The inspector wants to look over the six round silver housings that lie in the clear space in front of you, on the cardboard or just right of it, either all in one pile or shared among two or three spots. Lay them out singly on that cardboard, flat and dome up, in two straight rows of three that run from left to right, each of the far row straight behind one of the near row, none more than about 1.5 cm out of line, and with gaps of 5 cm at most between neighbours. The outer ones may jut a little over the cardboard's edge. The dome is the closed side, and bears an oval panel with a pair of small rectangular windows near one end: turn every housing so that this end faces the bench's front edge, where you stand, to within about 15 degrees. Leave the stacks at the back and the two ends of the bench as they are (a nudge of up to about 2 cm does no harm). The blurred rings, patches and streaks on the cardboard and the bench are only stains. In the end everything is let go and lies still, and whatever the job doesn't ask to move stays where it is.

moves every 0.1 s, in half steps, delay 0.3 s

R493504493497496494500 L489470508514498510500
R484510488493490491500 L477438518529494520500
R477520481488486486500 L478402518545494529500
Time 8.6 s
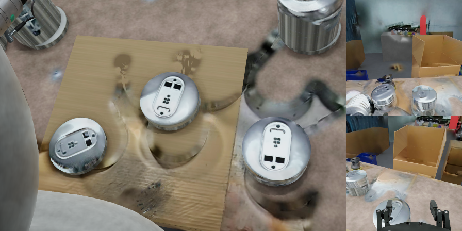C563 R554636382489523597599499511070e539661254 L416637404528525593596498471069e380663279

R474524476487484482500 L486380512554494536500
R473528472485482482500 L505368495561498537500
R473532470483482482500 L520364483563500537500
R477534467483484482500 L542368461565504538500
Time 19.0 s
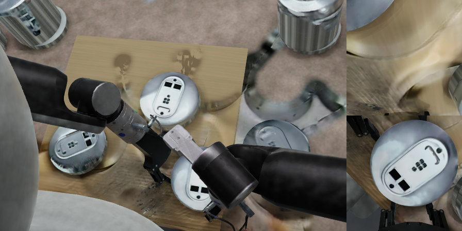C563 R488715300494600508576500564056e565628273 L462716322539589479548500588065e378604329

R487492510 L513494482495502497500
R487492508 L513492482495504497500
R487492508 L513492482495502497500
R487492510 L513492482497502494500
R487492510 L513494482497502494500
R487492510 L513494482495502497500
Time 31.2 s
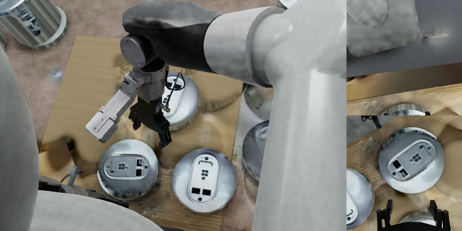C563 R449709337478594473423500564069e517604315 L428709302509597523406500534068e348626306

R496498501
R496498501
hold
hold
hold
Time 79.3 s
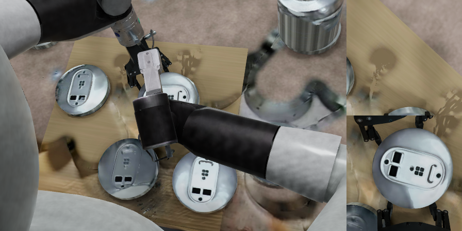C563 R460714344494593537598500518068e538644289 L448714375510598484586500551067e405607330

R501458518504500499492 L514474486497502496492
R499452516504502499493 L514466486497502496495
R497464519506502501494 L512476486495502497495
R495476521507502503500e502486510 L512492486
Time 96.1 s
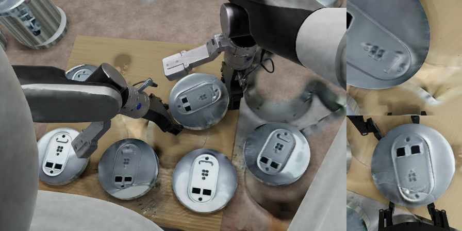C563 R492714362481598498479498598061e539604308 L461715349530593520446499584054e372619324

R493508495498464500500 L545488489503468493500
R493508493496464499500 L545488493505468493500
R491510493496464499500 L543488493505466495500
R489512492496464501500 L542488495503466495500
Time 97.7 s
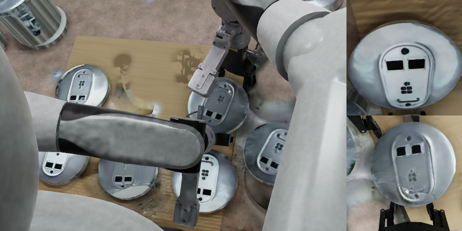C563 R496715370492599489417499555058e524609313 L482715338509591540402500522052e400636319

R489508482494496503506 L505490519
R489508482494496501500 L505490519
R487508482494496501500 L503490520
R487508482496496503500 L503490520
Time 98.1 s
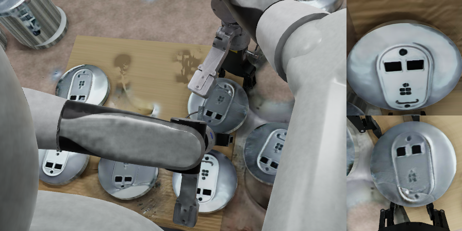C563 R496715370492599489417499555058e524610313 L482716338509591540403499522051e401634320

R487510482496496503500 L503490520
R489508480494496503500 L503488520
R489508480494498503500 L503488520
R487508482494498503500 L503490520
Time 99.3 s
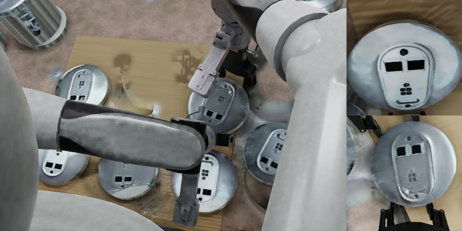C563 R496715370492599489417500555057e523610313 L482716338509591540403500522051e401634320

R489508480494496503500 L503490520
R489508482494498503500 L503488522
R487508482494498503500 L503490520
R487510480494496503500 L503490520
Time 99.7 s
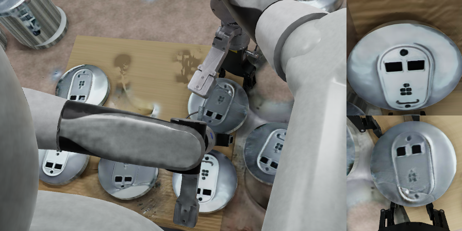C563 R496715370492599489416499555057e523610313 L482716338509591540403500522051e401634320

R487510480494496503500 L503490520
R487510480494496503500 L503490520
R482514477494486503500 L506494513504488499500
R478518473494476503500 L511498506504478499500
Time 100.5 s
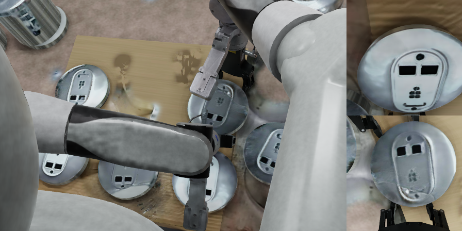C563 R495716369492599488412499548058e522610313 L484716336506591541401500514052e404635319

R502472502500500500493 L500466498502502500493
R500446500 L500442498
R531456489498512500511e563464490 L513456492500512500516e515436530
R553482475498524502511e582476479 L526480486502526500516
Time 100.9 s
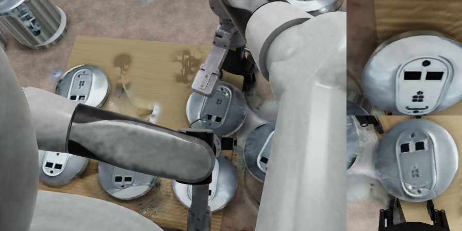C563 R495715370493599486411500546059e520612313 L483716335505590542401500513054e406632320

R569498451497540505508 L520496471498540502511
R573496440497550505500 L513498466496550503500
R576494433497552505500 L508496474496550503500e489456520
R576496429497550505500 L507496479498550502500e493454517
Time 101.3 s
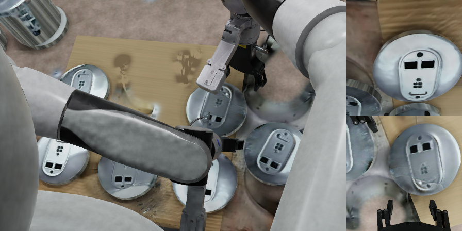C563 R502709365491599486418500557068e532605310 L487710331511591540403500526067e407623325

R575498425497550505500 L510494486500550502500
R573500422497552505500 L510498484499550504500
R568500418497552505500 L514496488499550504500
R566500417497552505500 L517496489499552504500
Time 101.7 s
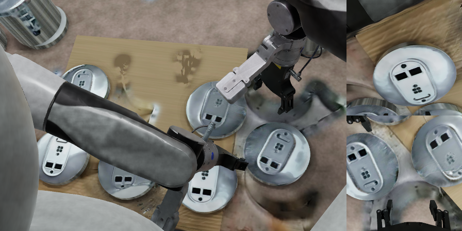C563 R516709353483598489445499583069e553600299 L490709324524592531420501560068e406617328

R555500424499546504500e563504399 L517496495499544504500e498492502
R546500434499540504500e550508407 L514496500501536504500e498504500
R527498451501530504500 L515498496498526502500
R520496462501524504500 L512498500498520502500
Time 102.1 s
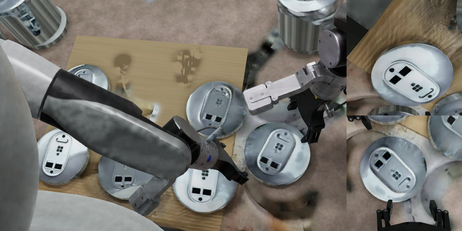C563 R529709337477597495479500598069e568598281 L493709320531593519448500585068e406611329

R509496480500512502500 L509496503500512500500
R505498495 L501498506e496508499
Le494510499
hold
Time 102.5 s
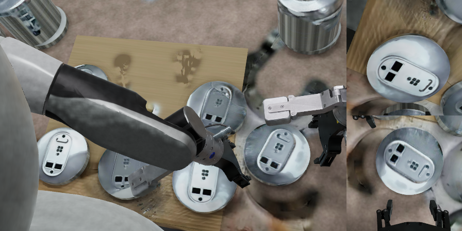C563 R535709327475597500499500600069e575598268 L496709319532594511465501594068e407611329

hold
hold
R496512501 L505512505
R494524501 L511524506
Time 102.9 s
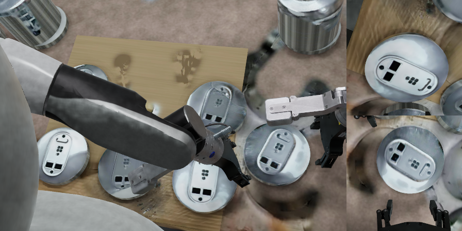C563 R535709327475597500500500600069e575599267 L496709319533594511466500594068e406612329

R495534497 L508534499
R497538496 L501538496e498542488
R497534492 L502532498e496544486
R493528491 L505526495
R488518490 L512514500
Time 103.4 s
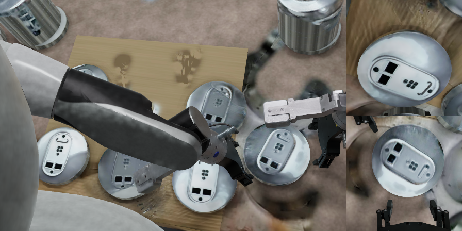C563 R535713328475597502500498600069e574600269 L497713321533594512466500594068e408614328

R484512488 L516506497
R480508489 L520500499e508522489
R478506489 L522496500e508526489
R478504489498498502495 L520494499500498498495
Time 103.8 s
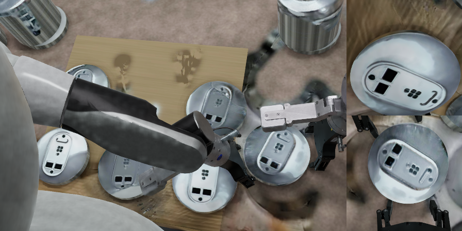C563 R533717328475597502500499600069e573601271 L498718321532594512465500594068e408620326

R480502489497496505495 L516490501502498498495
R480502489497496505492 L514488502501498496495
R480502491499498504492 L514488502501500496506e493516495
R481496493499498504492 L514482502e491516495
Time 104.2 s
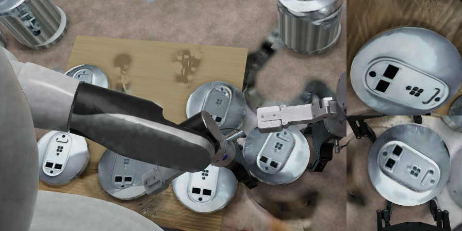C563 R533718328477597502501499600068e573602272 L499718321530595511466500594069e409623325

R480492491499496504495 L516480497497498494500
R480484491499496504495 L516472497
R480478491 L515468496
R481484493 L516474499
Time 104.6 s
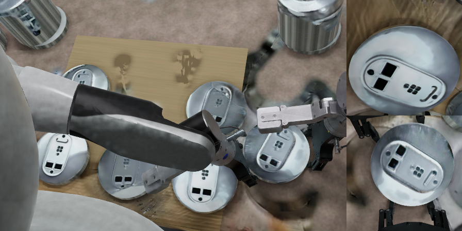C563 R533717328477597501501499600061e573602272 L499717322530595512466499594067e408625324

R481492493 L516484499e497508496
R479496493499498504507 L516488497e497510496
R478498491 L515490496
R478498491499496504500 L514490498
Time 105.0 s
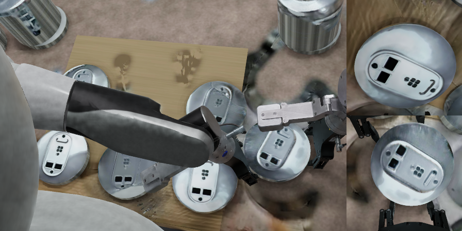C563 R533715328477597501501499600060e574600270 L499715322530595512465499594067e407624324

R478498491499496506500 L514490498
R478498491499496506500 L514488498
R478498491497496505500 L514488496
R478498491497498505500 L515490496
R479498493 L516490497
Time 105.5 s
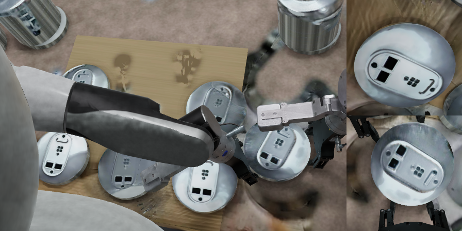C563 R533715328477597502501499600059e574600270 L499715322530595512465499594067e407625324

R479498493499496504500 L514490498
R479498493499496504500 L514490498
R479498493499496504500 L516490497
R467488499499494504500 L505480503
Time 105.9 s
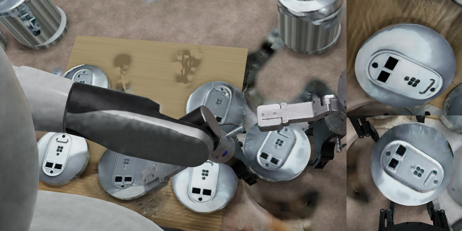C563 R533715327477597501502499600059e574600271 L499714322530595512465500594067e405625324

R457478507499494504500 L493470507501498496500
R433470523499490504506 L469462521503492493500
R413466536499486504500 L452462530503490493506
R402474544500484502500 L441472538501488494500
R402482544500484502500 L441480538501488494500
R399488542500484502506 L439484538503488491500e422496496
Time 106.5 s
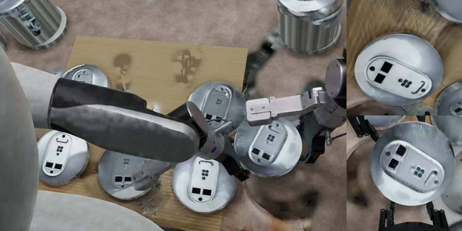C563 R527711330478597500499500600057e572600275 L493710324531594513463499593067e400624325

R399492542500484502500e452522564 L439486538503488491500e424496492
R399496538498484502500e447526561 L439490534501486494500
R398498536498484502500 L439490536501488494500
R401498538498484502506 L441490536503488493500
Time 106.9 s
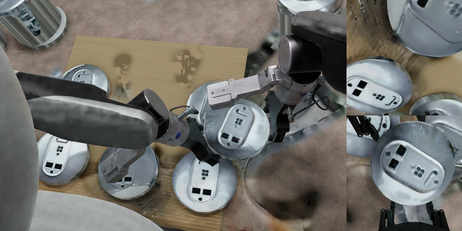C563 R511708341480598499490499599056e564600288 L478708331531593517455499589066e384621326

R399496538498484502500 L439490538503488493500
R396496537498486502500 L439492536503488493500
R396496537498486502500 L437492538503488495506
R396498535498484502506 L437494536503488495500
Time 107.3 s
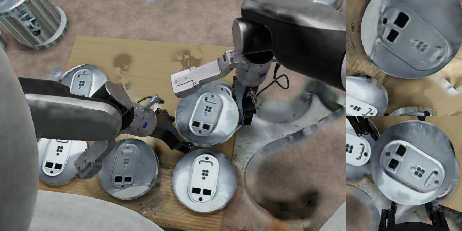C563 R496709350482598497481499598054e552604299 L464708338532593520447500585066e370619323

R396500535500484502500 L437494538503488495500
R396504535498484502500e408530531 L437498538503490495500
R398506534498484502500e401534524 L439500538503490495500
R408518523499488504506 L450512530503490495506
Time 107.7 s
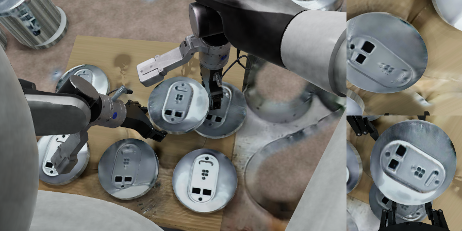C563 R480709360485599496473499596052e536607309 L449708345531592524440500580065e358616318

R423526514499490504500 L464520526503492495500
R442526503496492503500 L480518515501496496500
R451520498496494503506 L490512512
R464514492499496504500 L501508508
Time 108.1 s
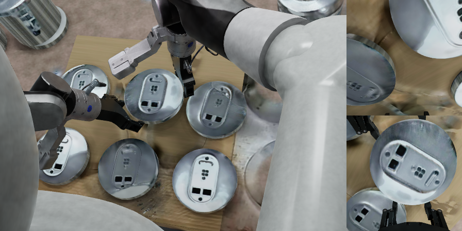C563 R466711369486599496466499594050e519612313 L436711351531591528434499575063e350614314

R473512486 L511504502
R479508483496496503500 L514498500
R481506485496496503500 L516494501
R479504485496496503500 L517492503
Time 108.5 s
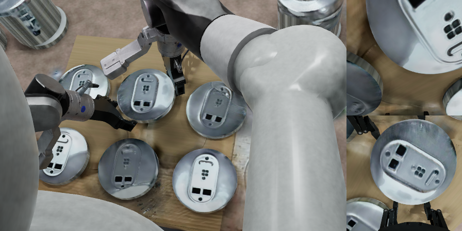C563 R461714371486599496464499593048e510615313 L432715353530591528433499574063e348614312

R479504485497496505500 L516492501
R479504485497496505500 L516492501
R479502485 L516492501
R481502485 L517492503
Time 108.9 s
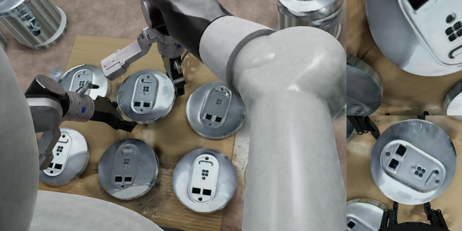C563 R461715371486599496464499593048e510616313 L432715353530591528433499574063e349614312

R481502485 L517492503
R479502485 L516492501
R479502485 L516492501
R479502485 L517492503
R479502485 L517492503
R479502485 L517492503
R483508480 L518498497
R484516474 L521504493
R493512483496498503514 L511506492501500496514
R503504495 L499504496
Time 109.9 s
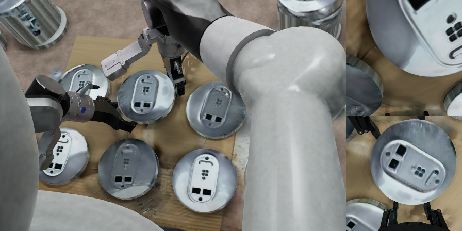C563 R461715371486599496464499593048e510616313 L432716353530591528433499574063e349615312

R504500499496498503496 L495498497
R504498501498498500492 L493496495500500500496
R502472500500500500492 L497470494500500500495
R500444498 L497444496
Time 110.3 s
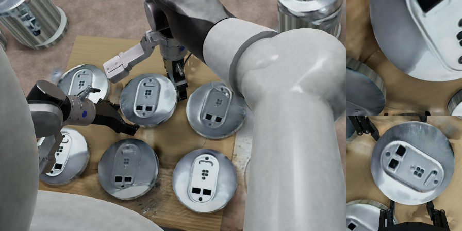C563 R462716370485599495463499593058e511616313 L432717352532590529433500574068e348615312

R527440490500508502520 L484440478500510500504
R549448478499518506521 L468448454498518502505
R575440462497530509514 L433440446497528505500
R584424454497538509500 L409426452497538507500
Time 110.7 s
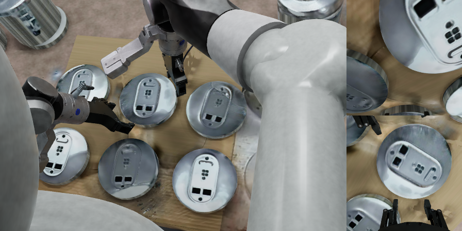C563 R463710369485599494464500593052e516612313 L431710350532591528434500575065e344611309

R588416443500540510500 L394420472497536509500
R587418434502540510500 L396420484497534509500
R583422422502538510500 L403422499499532506500
R578424417502536510500 L410426508499532506500
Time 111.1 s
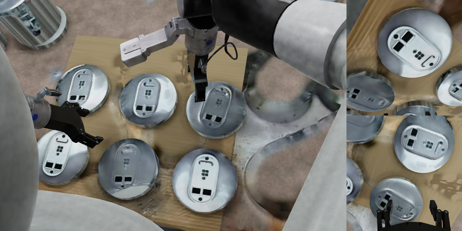C563 R478697360479598496486501599069e540604307 L417697339534593517454501589068e333601297

R564436421501530508500e590498389 L426436518501526506500
R552446431503526506500e569504398 L441446524503520506500
R535462440501520506500 L457458521503516504500
R527470453501514506500 L469468519502514502500
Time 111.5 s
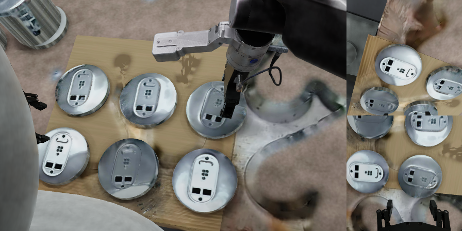C563 R494682343474596503513500599069e564599287 L397682337532595506479501598068e325594282

R514484475501508504500 L482480517502508502500
R505494495 L494486515
L500496502
hold
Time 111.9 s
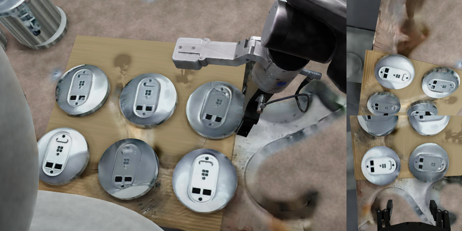C563 R500675332471595507525500597069e573599272 L389676340530595502491501600068e324592278

hold
hold
hold
hold
hold
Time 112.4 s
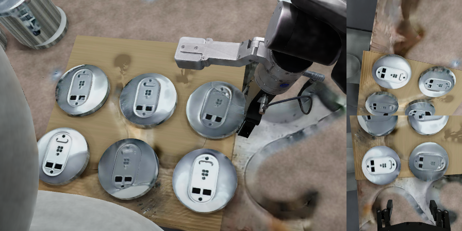C563 R501675332471595508526500597069e574599271 L389675341530595503491500600068e324591279

hold
hold
hold
hold
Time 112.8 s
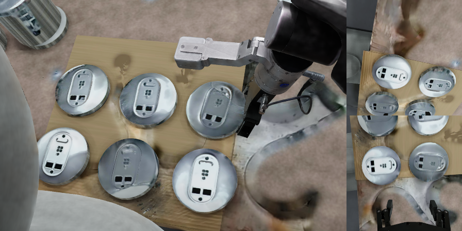C563 R501675332471595508526500597069e574599271 L389675341530596503491500600068e324591279

hold
hold
hold
hold
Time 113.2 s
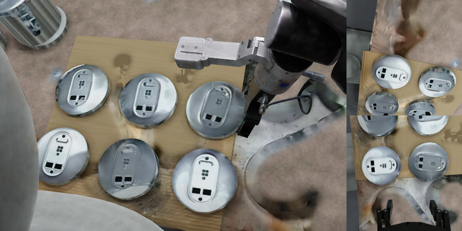C563 R501675332471595508526500597069e574599271 L389675341530596503491500600068e324591279

hold
hold
hold
hold
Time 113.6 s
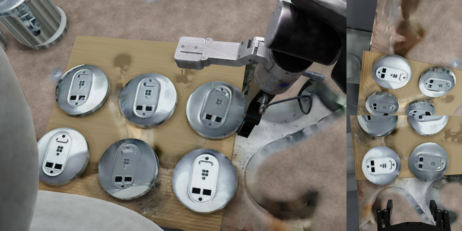C563 R501675332471595508526500597069e574599271 L389675341530596503491500600068e324591279

done
